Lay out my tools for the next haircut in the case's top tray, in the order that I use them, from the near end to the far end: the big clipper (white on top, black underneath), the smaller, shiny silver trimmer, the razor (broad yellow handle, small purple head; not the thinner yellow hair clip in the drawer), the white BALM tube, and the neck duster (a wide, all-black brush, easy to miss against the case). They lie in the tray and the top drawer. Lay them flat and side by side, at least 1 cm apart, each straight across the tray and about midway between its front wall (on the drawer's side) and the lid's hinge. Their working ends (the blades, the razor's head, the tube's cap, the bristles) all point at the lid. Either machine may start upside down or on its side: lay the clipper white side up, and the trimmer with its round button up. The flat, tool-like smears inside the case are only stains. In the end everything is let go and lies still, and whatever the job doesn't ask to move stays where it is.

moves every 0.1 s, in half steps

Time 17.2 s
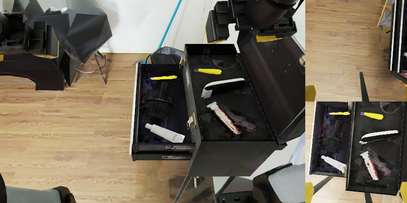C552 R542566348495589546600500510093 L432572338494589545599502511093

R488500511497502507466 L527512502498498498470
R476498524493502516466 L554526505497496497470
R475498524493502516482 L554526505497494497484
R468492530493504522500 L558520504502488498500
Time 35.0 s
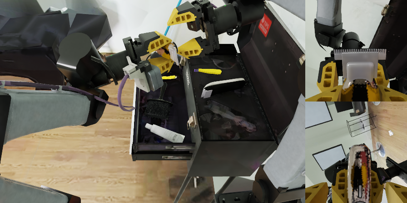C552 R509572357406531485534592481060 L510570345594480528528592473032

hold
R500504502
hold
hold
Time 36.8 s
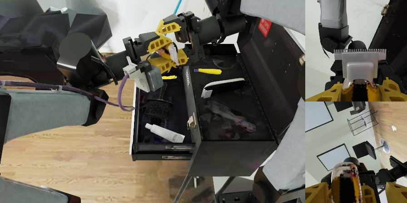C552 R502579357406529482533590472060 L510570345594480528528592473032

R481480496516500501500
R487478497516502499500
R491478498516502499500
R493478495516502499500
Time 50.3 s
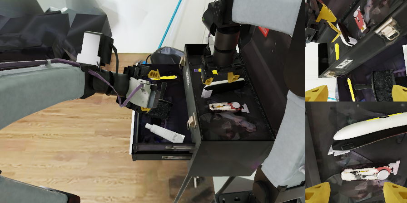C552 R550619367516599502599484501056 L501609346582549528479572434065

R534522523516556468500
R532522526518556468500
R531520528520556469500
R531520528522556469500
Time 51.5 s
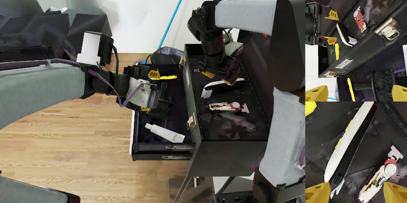C552 R553620372541591506565476428056 L501609346582549528479572434065

R528518537541548471500
R530520534541548471500
R530522534541548471500
R530518534541548471500
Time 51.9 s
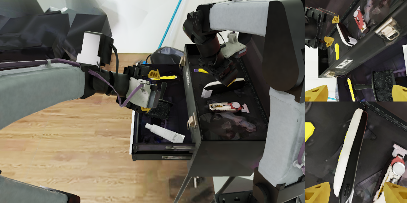C552 R554621374548587510545485412056 L501609346582549528479572434065

R530518532539544471500
R528514533537540472500
R527510531529528475500
R524506527520518479500
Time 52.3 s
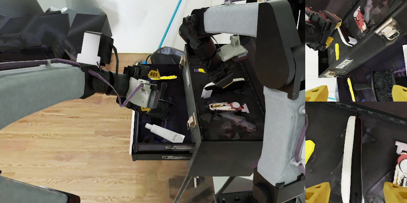C552 R555622375554583511528494404056 L501609346582549528479572434065

R523508522512508481500
R521508520508504480500
R522512518506502480500
R522512518506500480500
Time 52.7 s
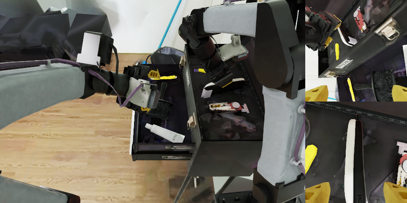C552 R555623376556582512525497403056 L501609346582549528479572434065

R519510514504500483500
R515502511505500487500
R512498508504500489500
R509498504501500494500
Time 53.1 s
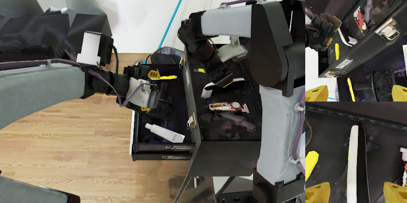C552 R557623378561578513525497403056 L501609346582549528479572434065

R504500501
hold
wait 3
R505504503
R508508508
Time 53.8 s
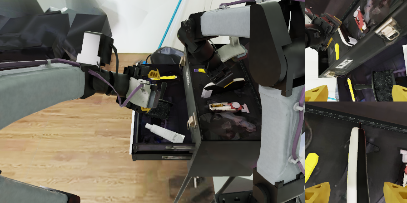C552 R558624378562577513525497403056 L501609346582549528479572434065

R510516510500502502500
R510524510
R512536508
R511546502
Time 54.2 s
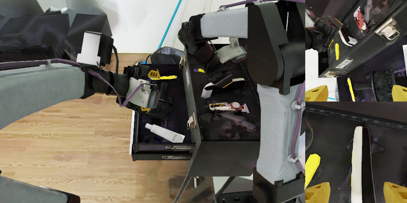C552 R558626380562577514524499403056 L501609346582549528479572434065

R509564496
R509572494
R508564492
R508550488
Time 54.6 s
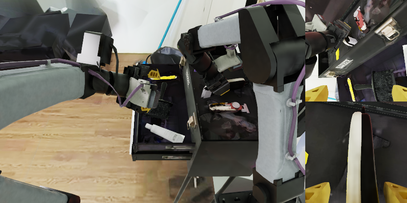C552 R558635379562577513523498403056 L501609346582549528479572434065

R506530490
R507518492
R507512494
R507512492
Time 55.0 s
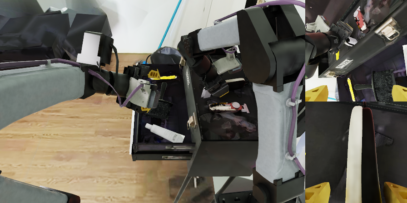C552 R558637380562577515523500403056 L501609346582549528479572434065

R508512490
R508512488494500499500
R508510490494500499490
R505506493496500499490
